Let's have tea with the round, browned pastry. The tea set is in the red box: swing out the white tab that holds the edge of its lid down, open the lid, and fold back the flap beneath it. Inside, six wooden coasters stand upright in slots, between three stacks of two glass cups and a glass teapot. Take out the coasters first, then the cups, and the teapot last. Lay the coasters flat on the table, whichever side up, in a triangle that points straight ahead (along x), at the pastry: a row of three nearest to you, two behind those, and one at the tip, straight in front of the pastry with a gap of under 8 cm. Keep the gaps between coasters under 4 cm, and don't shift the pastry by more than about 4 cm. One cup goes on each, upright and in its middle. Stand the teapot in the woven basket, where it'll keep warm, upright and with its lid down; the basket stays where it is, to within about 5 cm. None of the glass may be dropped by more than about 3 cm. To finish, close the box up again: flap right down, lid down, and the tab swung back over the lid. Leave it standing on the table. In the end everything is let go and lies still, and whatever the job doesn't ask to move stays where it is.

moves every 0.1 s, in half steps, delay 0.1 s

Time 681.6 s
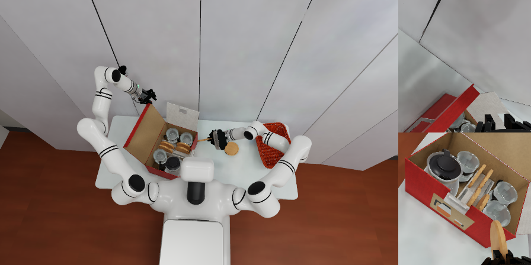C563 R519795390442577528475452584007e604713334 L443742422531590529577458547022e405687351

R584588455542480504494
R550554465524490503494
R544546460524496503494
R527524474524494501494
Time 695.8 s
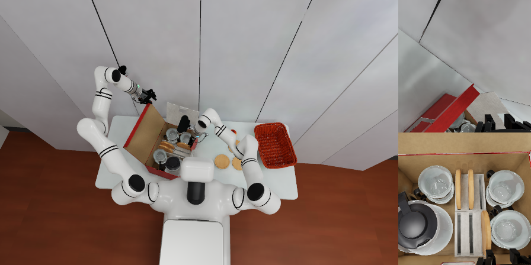C563 R487800391475596510531498595027e550730351 L443742422531590529577458547022e405687351

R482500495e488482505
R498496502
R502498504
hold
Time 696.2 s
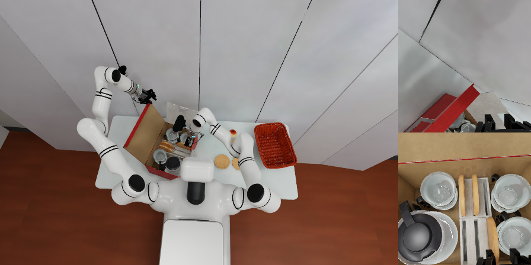C563 R484801390476597508532500595027e545727351 L443742422531590529577458547022e405687351

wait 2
R494522500500500500493
R488546503500500500493
R486554499498500500495
R486548499
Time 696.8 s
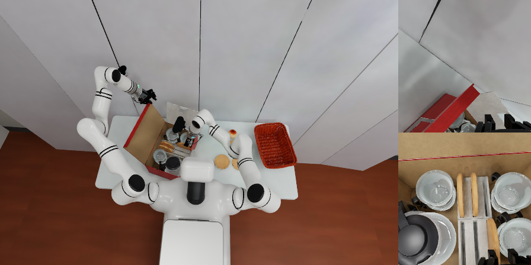C563 R483806391475597508532500595021e544728351 L443742422531590529577458547022e405687351

R490526501
R496508498
hold
hold
